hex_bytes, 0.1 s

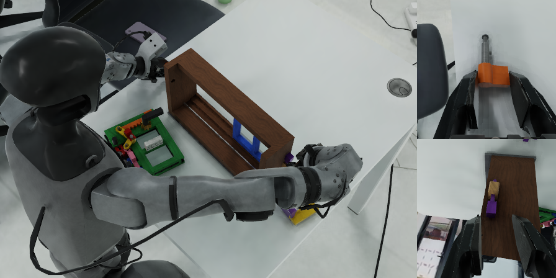R 178 903 538, -28 81 52, -75 16 -64, 32. L -103 1045 910, 69 56 46, 56 0 -83, 32. Camera 1054, 0 84 55, 100 0 0

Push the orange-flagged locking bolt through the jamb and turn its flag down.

8008008008008008009798158097F37F9804800FFF
